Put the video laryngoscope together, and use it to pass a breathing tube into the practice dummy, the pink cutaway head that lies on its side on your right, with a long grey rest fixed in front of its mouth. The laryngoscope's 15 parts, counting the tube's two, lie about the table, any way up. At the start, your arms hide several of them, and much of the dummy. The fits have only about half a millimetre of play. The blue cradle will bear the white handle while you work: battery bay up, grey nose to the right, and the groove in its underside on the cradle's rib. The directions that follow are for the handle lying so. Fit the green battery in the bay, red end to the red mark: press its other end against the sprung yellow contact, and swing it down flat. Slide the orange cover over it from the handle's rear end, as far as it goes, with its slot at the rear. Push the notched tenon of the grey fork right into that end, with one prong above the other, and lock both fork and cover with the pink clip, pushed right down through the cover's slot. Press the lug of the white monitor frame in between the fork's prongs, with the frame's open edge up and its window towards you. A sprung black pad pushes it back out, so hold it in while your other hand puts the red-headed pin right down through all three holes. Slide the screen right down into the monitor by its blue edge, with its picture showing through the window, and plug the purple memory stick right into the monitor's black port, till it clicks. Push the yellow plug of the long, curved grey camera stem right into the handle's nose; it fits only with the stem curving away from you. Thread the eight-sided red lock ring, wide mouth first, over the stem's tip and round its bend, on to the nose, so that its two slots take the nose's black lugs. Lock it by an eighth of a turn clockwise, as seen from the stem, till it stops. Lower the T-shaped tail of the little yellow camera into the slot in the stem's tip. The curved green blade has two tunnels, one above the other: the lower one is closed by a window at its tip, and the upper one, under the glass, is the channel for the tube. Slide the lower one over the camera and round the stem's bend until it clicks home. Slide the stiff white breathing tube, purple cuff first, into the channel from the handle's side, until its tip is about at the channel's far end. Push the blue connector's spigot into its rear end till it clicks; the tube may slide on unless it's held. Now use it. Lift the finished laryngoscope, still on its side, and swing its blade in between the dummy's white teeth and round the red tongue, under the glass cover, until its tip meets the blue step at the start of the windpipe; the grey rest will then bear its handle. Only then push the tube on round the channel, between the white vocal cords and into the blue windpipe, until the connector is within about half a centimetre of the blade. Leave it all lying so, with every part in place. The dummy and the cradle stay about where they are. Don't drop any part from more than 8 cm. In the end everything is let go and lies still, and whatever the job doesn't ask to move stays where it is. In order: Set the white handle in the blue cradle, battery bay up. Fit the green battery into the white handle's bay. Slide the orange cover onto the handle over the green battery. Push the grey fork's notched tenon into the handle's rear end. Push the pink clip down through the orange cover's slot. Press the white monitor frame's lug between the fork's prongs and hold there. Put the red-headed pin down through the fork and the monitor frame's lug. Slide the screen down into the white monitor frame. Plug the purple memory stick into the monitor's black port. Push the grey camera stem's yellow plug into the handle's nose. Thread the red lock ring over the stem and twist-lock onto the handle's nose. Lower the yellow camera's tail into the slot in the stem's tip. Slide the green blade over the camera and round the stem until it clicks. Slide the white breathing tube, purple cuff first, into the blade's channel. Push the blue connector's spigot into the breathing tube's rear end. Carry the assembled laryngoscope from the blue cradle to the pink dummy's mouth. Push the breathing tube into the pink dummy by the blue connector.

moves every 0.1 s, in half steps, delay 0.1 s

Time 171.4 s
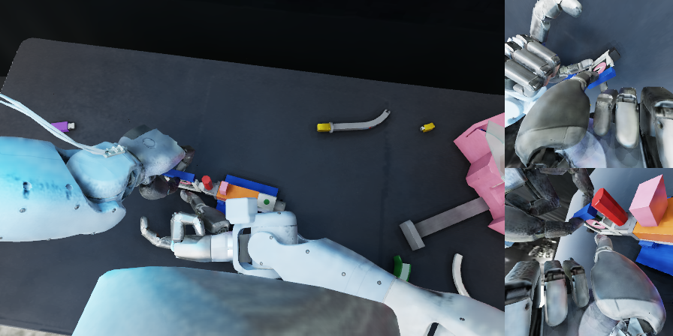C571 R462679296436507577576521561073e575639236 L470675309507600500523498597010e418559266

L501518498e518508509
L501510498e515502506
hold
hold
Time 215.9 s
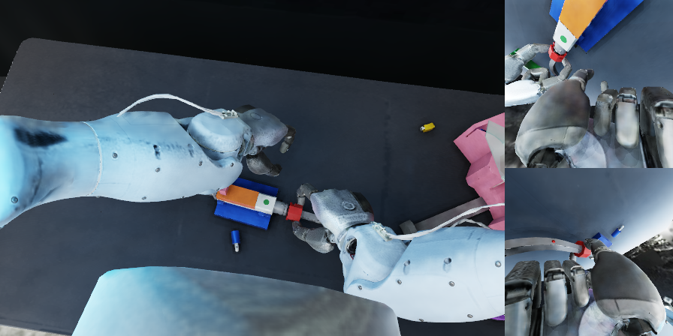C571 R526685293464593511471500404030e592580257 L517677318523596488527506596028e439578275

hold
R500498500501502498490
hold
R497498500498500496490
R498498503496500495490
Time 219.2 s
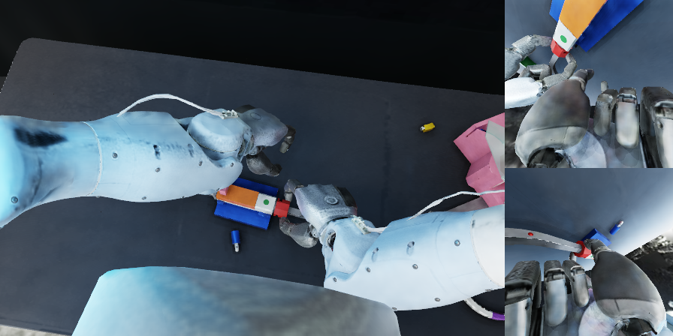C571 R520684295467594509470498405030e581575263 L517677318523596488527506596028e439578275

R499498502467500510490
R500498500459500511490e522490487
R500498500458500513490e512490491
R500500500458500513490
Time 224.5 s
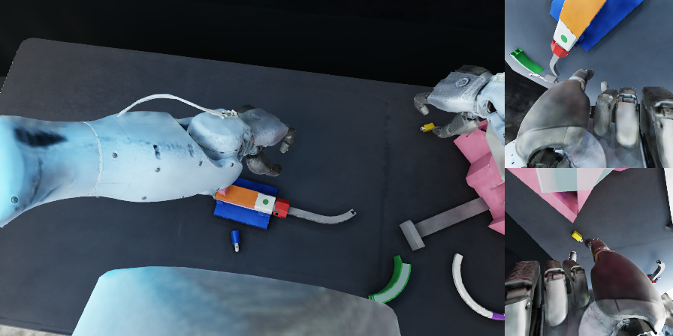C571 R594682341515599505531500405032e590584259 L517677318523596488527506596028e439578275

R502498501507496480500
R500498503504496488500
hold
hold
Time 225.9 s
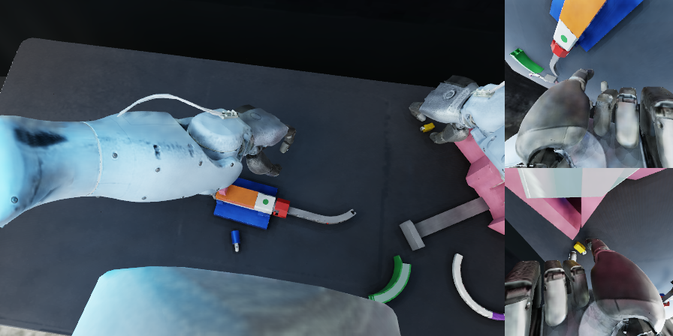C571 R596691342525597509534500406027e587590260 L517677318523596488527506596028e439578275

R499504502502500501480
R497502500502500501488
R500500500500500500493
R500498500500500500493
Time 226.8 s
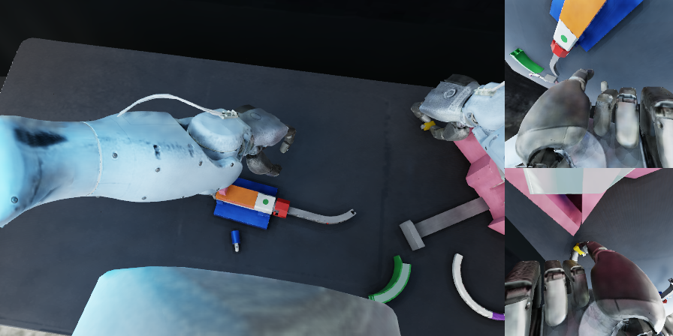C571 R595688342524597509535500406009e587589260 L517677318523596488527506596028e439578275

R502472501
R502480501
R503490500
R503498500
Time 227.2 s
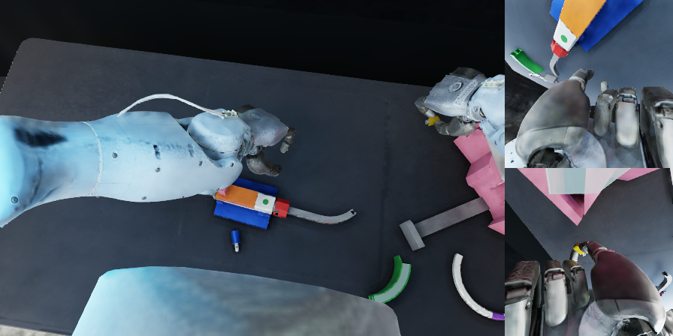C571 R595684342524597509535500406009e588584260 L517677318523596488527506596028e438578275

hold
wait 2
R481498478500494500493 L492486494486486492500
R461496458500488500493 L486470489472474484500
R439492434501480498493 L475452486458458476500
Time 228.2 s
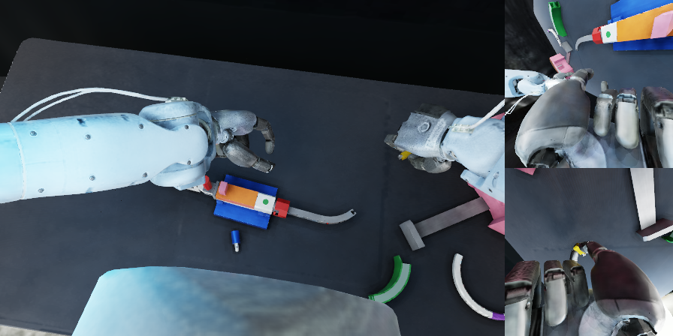C571 R578683323523597513552500415009e590568257 L511664314555577467495542591028e421577271

R416492412502470501493e496462489 L490460473441446475500
R425494423500476500493e496472492 L500470470437448480500
R433494432500480500493 L507476468435450483500e484496491
R451494448500484500493 L518484463434450485500e498492499
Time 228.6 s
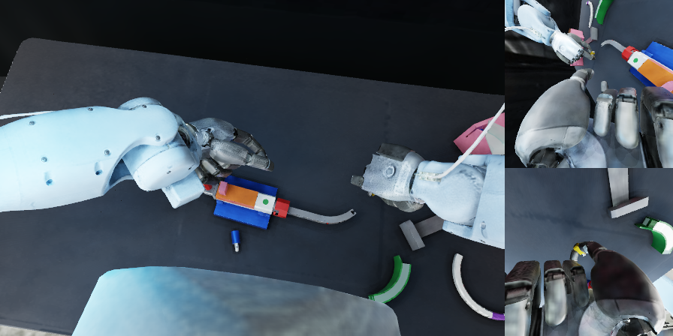C571 R559681303519597518570500428009e588559255 L509655308583545468474583549028e409580266

R466496465501488498493 L525486464434452488500
R483498482501494498493 L530494460432454491500
R496500495 L534500458429454491500
L538504456429454491500e517514508
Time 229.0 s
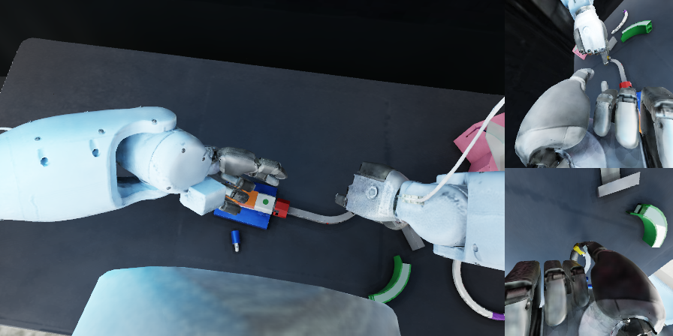C571 R553681297518596520575500434009e587557255 L514653300596524484475596491028e409582266

L538504456429456491500e518512509
L539500459430456493500
L540504457428456493500
L541506456429456491500
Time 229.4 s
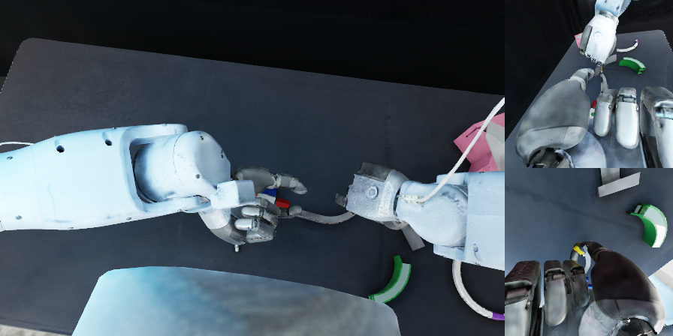C571 R553681297518596520575500434009e587557255 L522654291599515508494577436028e411588267

L541508456430456493500
L543512457433460492500
L544516461438462493500
L549528465446466495500
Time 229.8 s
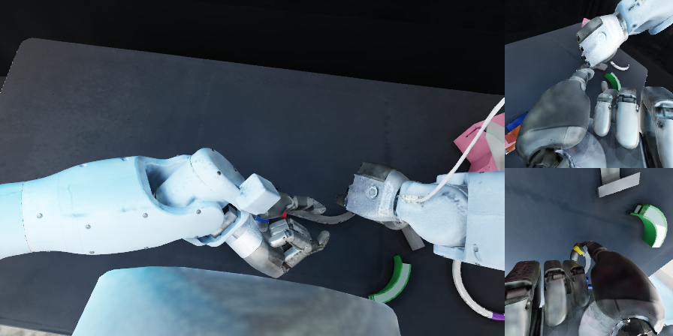C571 R553681297518596520575500434009e587557255 L531656282593519531523535409028e413601265

L554534465452470494500
L566554472468480496500
L574572478481490498500
L573574483491496498500
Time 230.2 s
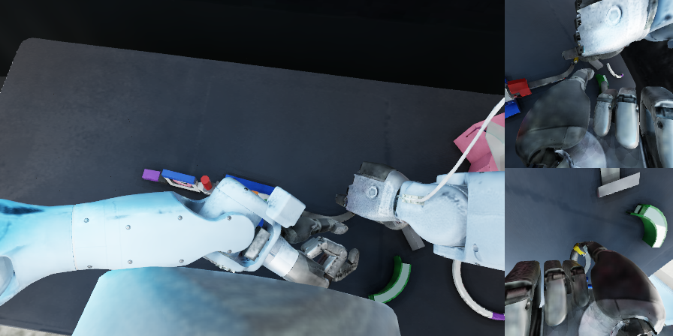C571 R553681297518596520575500434009e587557255 L543665276587527542541507409028e422613263

L570570487
L553554490
L537538490
L518518496
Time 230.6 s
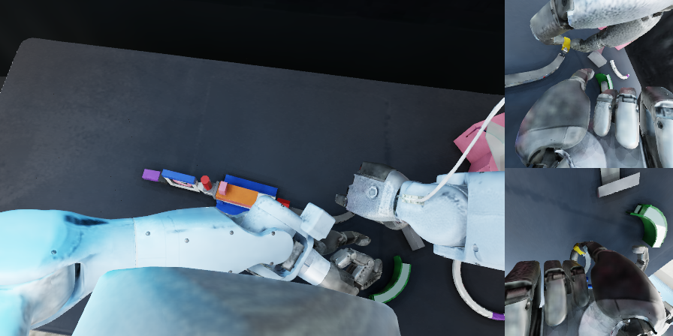C571 R553681297518596520575500434009e587557255 L555679274586527542542505410028e436621262

L508504496
hold
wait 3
R499500502500500503493
R499502502501500506493
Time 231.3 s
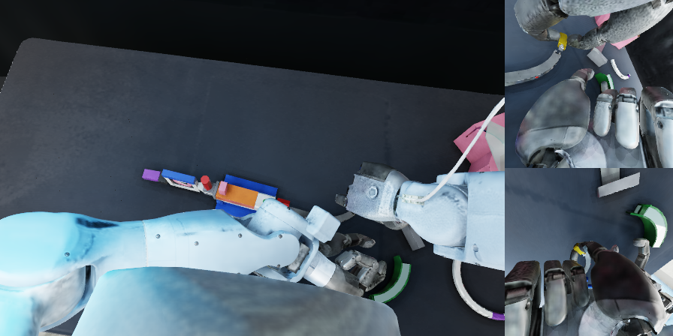C571 R553681297518596520575500434009e587557255 L557680274587527542542505409028e439622261

R499506502503500510493
R498508499503500512493
R498506499501500508493
hold
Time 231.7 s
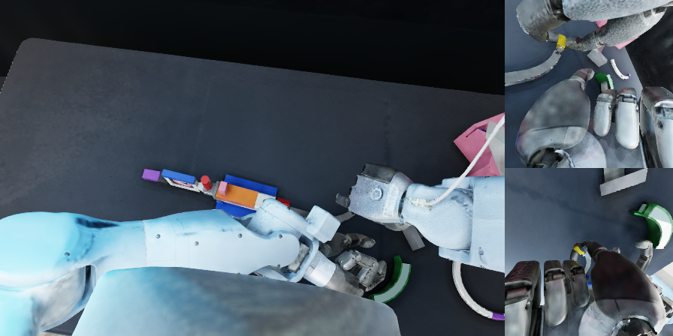C571 R553682297512597522575506434009e589559254 L557680274587527542542505409028e439622261

hold
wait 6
R500500500502498501493
R499500502
hold
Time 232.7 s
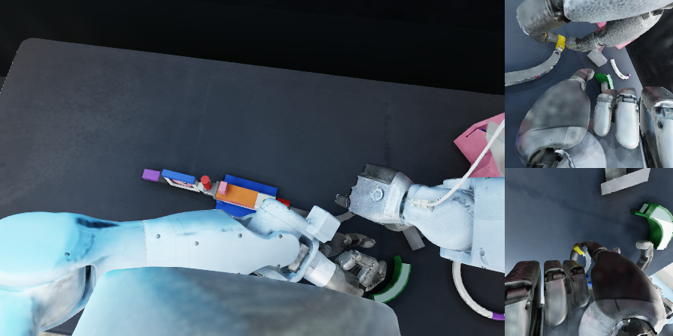C571 R553682297510597522575507434009e589560254 L557680274587527542542505409028e439622261

hold
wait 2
R500504500
R500508500
R500506500
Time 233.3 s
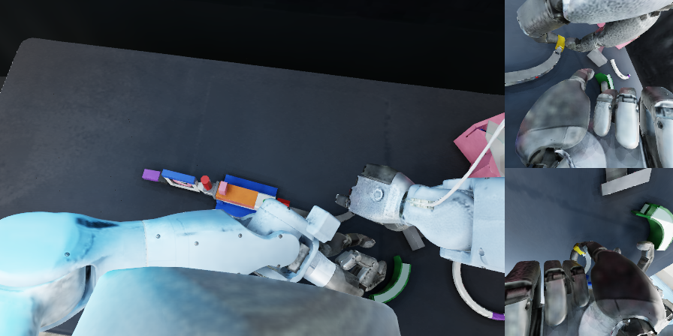C571 R553682297510597522575507434009e589560255 L557680274587527542542505409028e439622261

R500504500
hold
R499502502
R500502500
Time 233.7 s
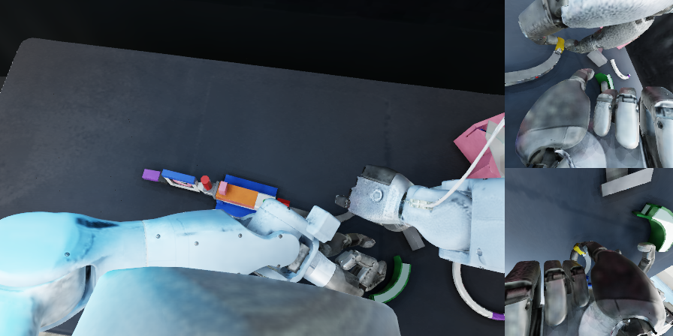C571 R553683297510597522575507434009e589561255 L557680274587527542542505409028e439622261

R500502497
hold
R500502500
hold
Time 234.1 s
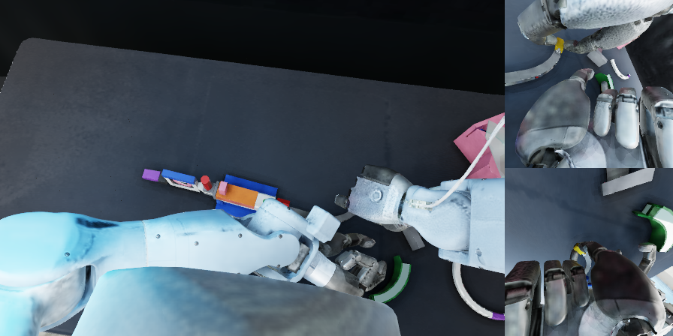C571 R553684297510597523575507434009e589562255 L557680274587527542542505409028e439622261

hold
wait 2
R500504500
R500508500500500503493
R500506500
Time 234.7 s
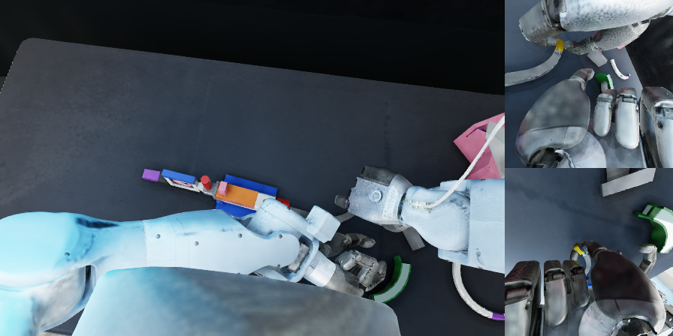C571 R553684297510597523575508435009e589562255 L557680274587527542542505409028e439622261

hold
hold
hold
R500500500500502500515
R500500500500502500515
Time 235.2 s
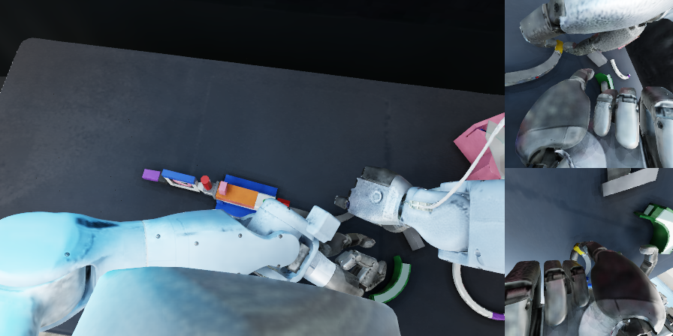C571 R553685297509597523575508434009e589563255 L557680274587527542542505409028e439622261

R500500500500500497511
hold
hold
hold
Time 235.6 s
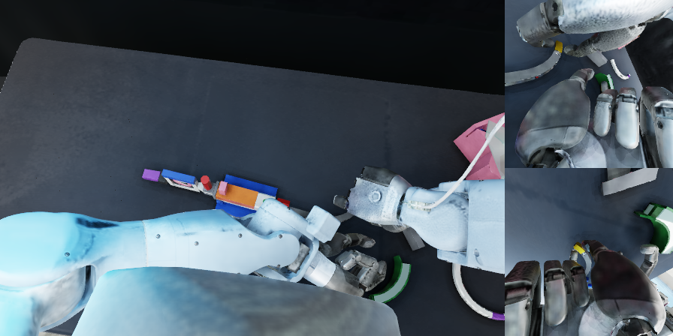C571 R553685297510597523575508434019e589562255 L557680274587527542542505409028e438621262

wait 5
R500482497 L472486504
R498464496 L445472506
R518446493 L436466512517510500500
R537436490 L441460508536520499500
R560444477500506503500 L457462507551530496500
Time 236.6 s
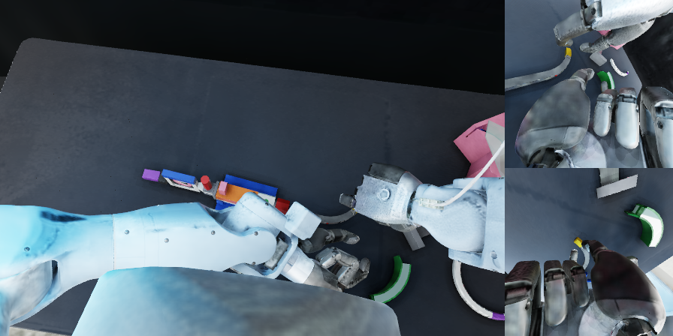C571 R555676295510597522575507434019e591555250 L547674275589523539537513408028e429616263

R579456462498510503500 L470466507561536496500
R567474431493518502507 L479466504565538497500
R547488405492528504507 L482466504568540496500
R533498390490534503509e525474441 L486468502569540495500e492454514
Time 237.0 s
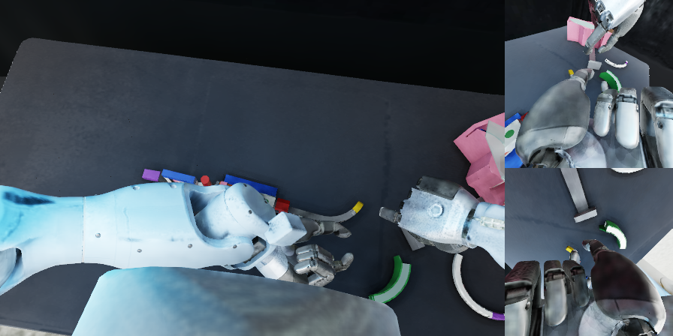C571 R569669284511598518567506426023e598547238 L541666276598506520514554417028e423606267

R528502383489534502507 L488468503570542493500e495454514
R513508397490530503508 L489470502572542494500
R496514412492528504506e494496505 L490468503574542495500
R467524448494518501500e498518526 L493470502574544495500
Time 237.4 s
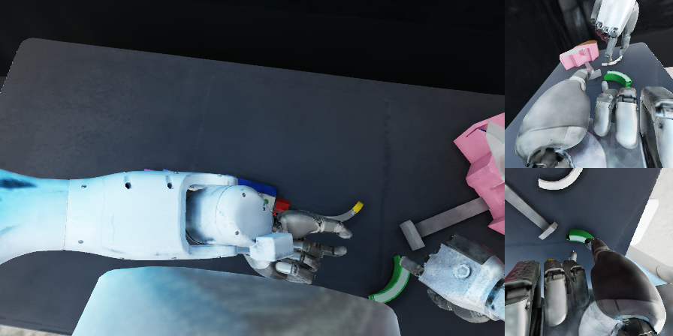C571 R573670261512599508547501412033e602544229 L539660277599499489496589456028e423595270

R443532479497506500500 L495470504574544495500
R444530495 L496472502572544497500
R454524501 L497472500572544497500
R477512500e526530485 L500474500572544497500
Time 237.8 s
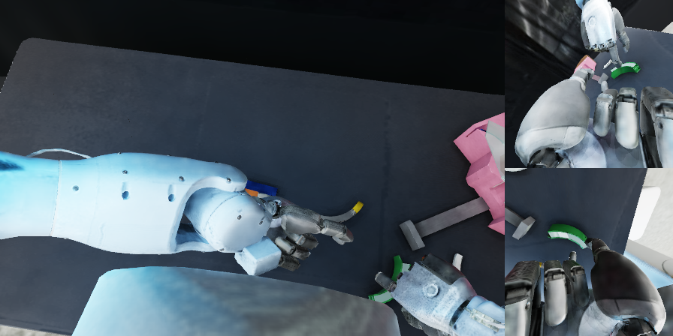C571 R565675256512599505543500410035e603550234 L538654277592509462492600505028e425584272

R496502499e527516470 L503476500574544498500
L507478500573544500500
L510480500573544500500
L514484498573544503500
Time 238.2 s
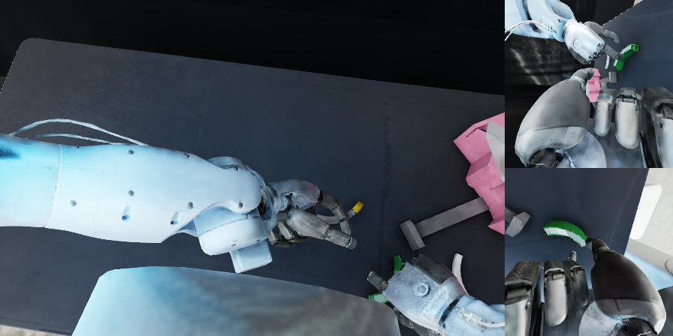C571 R562676257512599505543500409035e608554231 L539648277574538445507578562028e431570273

Re516510479 L520488497574544505500
Re518512476 L525492496572544507500
L529496494573544510500
L529498494566540509500
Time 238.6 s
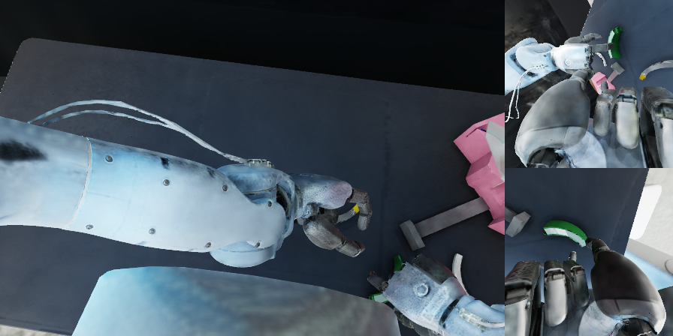C571 R562676257512599505543500410035e610555228 L544646276554570454530535589028e442559271

L526498495557534508500e547476488
L517498498544524505500e522494494
Re510508487 L511498498530516503500
Re510508487 L507500498514510501500
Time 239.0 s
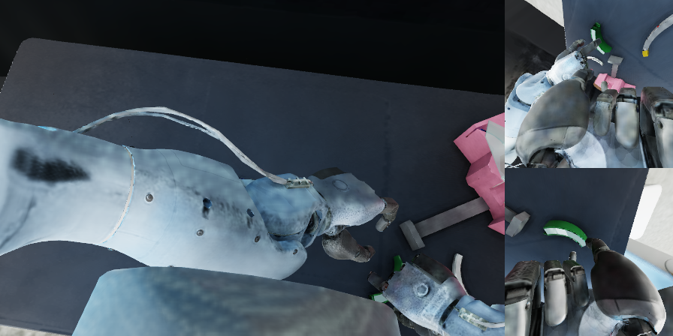C571 R562676257512599505543500410035e610555228 L548646275542586472548505588028e452553269

hold
hold
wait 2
R500512500
R500524500
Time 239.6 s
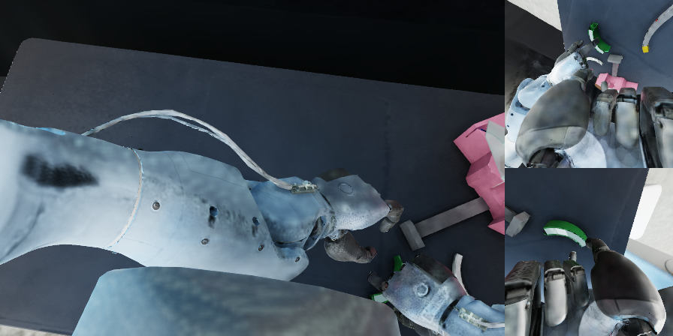C571 R562676257512599505543500410035e611556227 L549646274541588476551500586028e454552268

R502538501
R503546500e530564480
R503538500e530558470
R502526501
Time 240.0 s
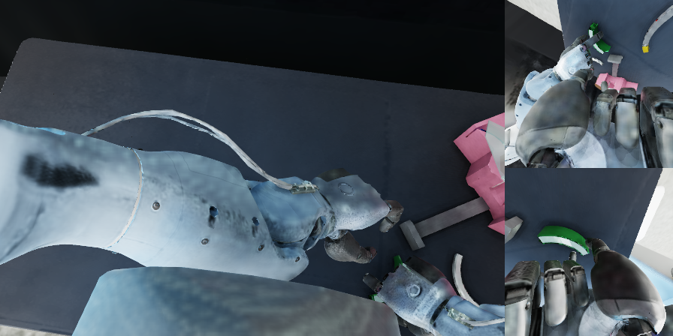C571 R562684257512599505543500410035e615565225 L549646274541588476551500586028e454552268

R500514500502500501483
R501504498500500500483
R500500500500500500493
hold
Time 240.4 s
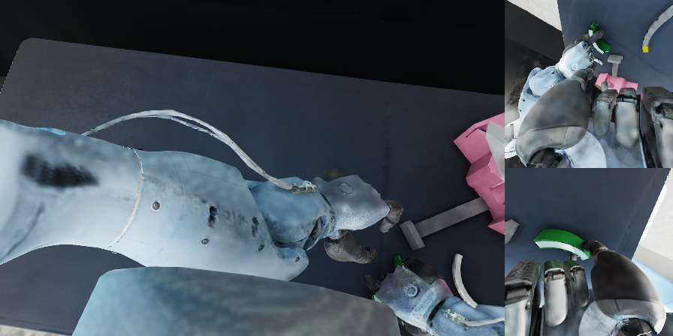C571 R562687257512599506543500410019e617569224 L549646274541588476551500586028e454552268

hold
hold
hold
R500500500500500500481
R500500500500500500481
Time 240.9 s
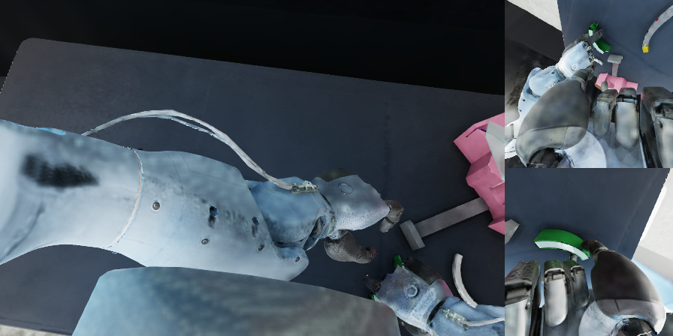C571 R562687257512599506543500410017e617569224 L549646274541588476551500586028e454552268

R500500500500500500486
R500500500500500500486
R500500500500500500486
R500488500
R500478500
R499470502e501478478
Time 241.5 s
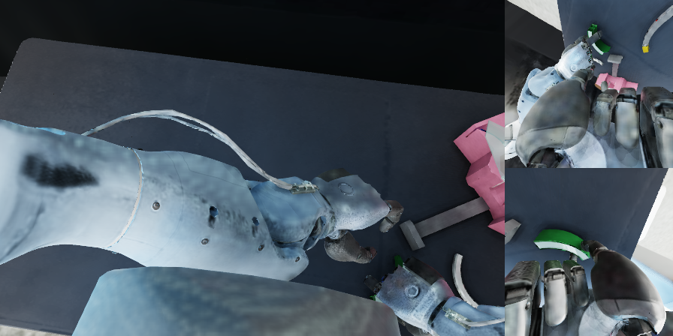C571 R562685257512599506543500410016e616568223 L549646274541588476551500586028e454552268

R499466502e500472480
R500474503
R502482501
R500490500
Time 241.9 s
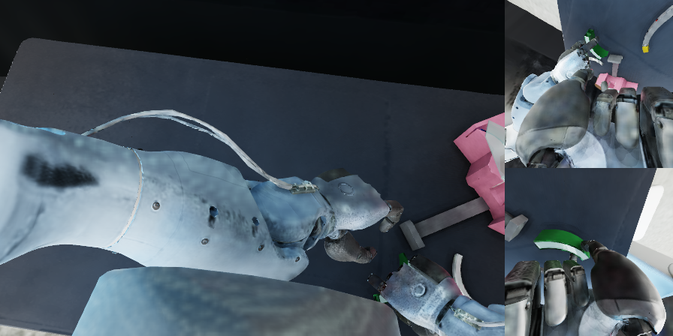C571 R562680257512599506543500410016e616563221 L549646274541588476551500586028e454552268

hold
hold
hold
R518478509500494500490
R537456518500488500490
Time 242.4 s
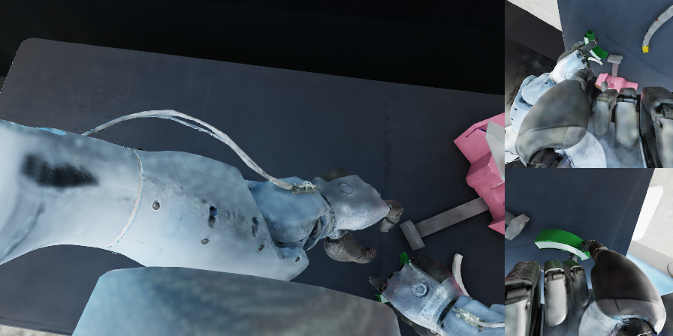C571 R563678257512599506544500410016e614559221 L549646274541588476551500586028e453552268

R562432531501478498490e434390518 L480502517499494502500
R577414538500472497490e408376526 L458504536499488502500e445518513
R570420553500466497490 L439508557497482500500e428524516
R557432563501462498490 L427516573494476501500
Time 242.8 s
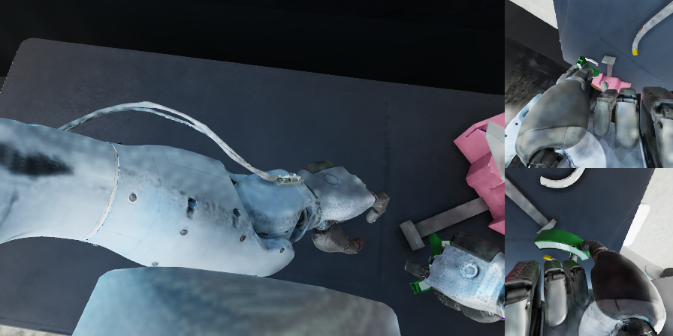C571 R575664263510599507559499419016e602540224 L543646280541588478547501588028e448554269

R535456584502452501490e466492545 L441530581494474501500
R516478602503444502490e487526560 L459544584494472501500
R497498610502440504490 L473558585494470501500
R485508616502438507490 L483566590496468502500
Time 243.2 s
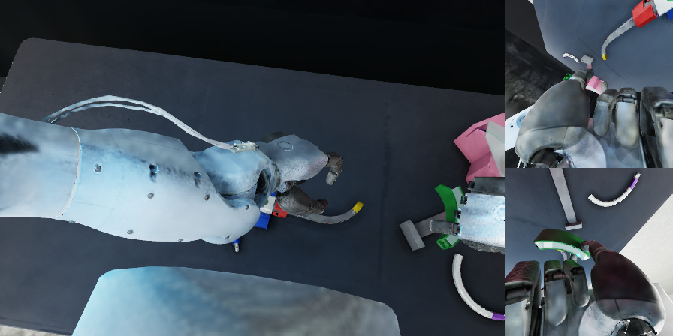C571 R581655283506599512585501447016e596540233 L532654297545588483528505596028e440561272

R471528598501448506490e502584574 L489570587496468502500
R458544579500458503490e479578574 L493570585494470501500e513580512
R443566549502476501490 L509570572494474501500e522584507
R426580529502486501490e477566550 L521568556494478501500
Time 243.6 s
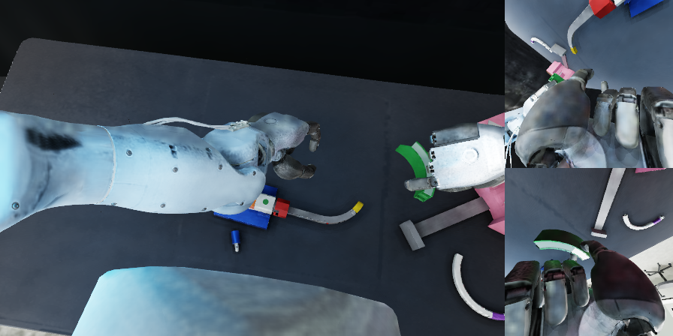C571 R574662302498599514598505479016e593555249 L530668316547588490506508600028e444575274

R430580513e494566531 L545556527496486502500
R437574507 L562546504499494502500
R452556504 L558532493
R466540502 L543522493e524542491
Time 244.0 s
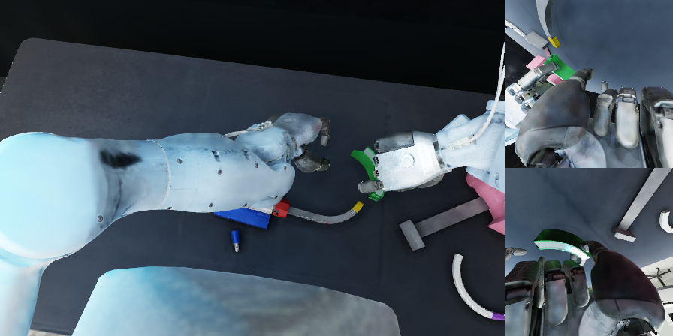C571 R561677305497599514598506483016e588566257 L538678322547588493497509600028e453587274

R483520502e503520502 L522510497e506526495
R494506501e511510496 L504506498
hold
hold
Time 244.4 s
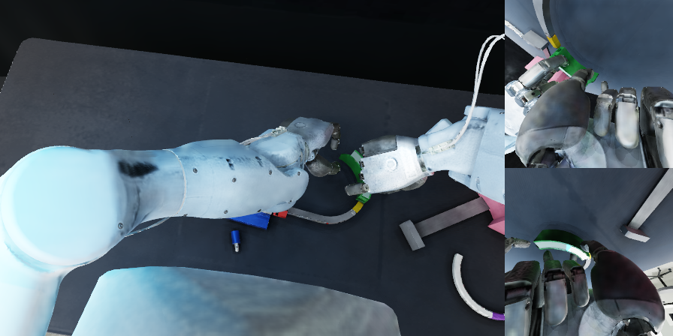C571 R556681306497599514598506483016e588570259 L544681321547588493497510600028e456592272

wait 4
R501500498500504500490
R501500496500506500490
R501498496500510500490
R499498494500512500490
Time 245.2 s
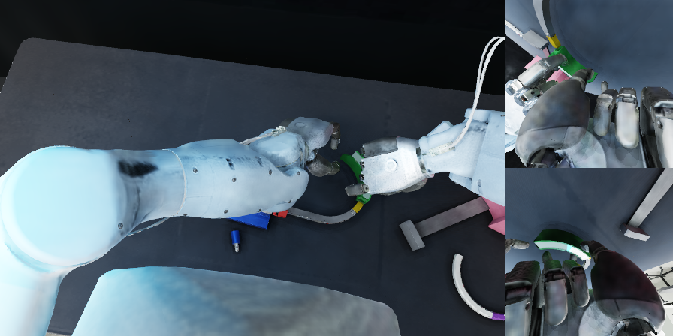C571 R556682305497599514598505480016e588570258 L544681321547588493497510599028e456592272

R500500497502508501490e520502487
Re517506490
hold
hold
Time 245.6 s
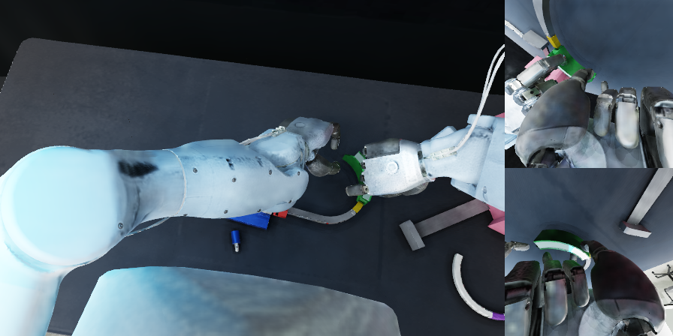C571 R557682305498599515597506476016e591570256 L544681321547588493497510599028e456592272

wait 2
R498500493500508500490
R497500488498516499490
R498498489500518500490
R497498490500520500490
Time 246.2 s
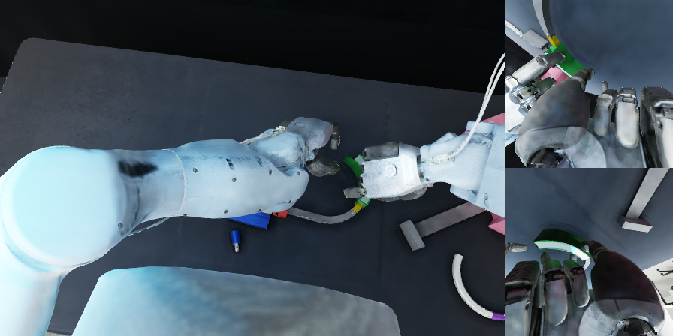C571 R556682303499599514595505469016e592569255 L544681321547588493497510599028e456592272

R499500494500512500490
Re512504491
Re509506494
hold
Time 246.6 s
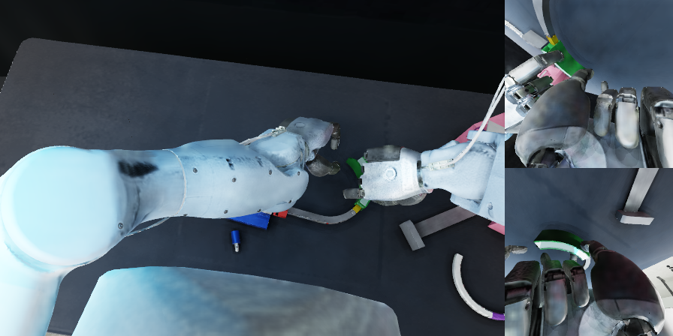C571 R556682302500599514592505462016e594568254 L544681321547588493497510599028e456592272

hold
hold
L478484486501506508500
L456468472505512516500
L426458459511518526500
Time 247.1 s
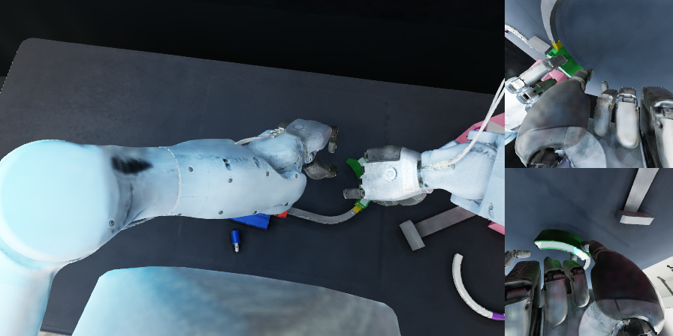C571 R556682302500599514592505462016e594568253 L541679318543590492500509600028e454587273

L405458443512522534500
L396464442514524538510
L396472439514526538510
L408482446512522534510
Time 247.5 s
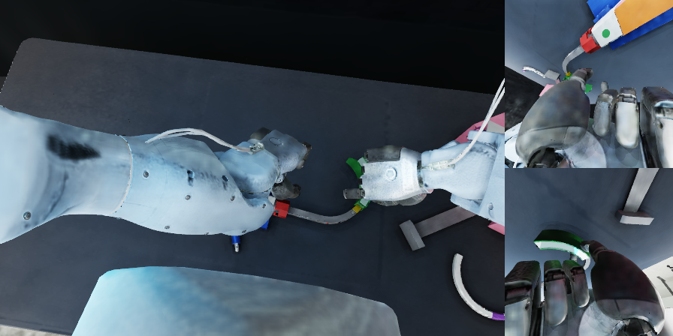C571 R556682302500599514592505462016e594568253 L521672306517598495516502599034e447568273

L425490456510518527506
L458510473505512516500
L483526490502506507500e523502500
L495520496e520504500
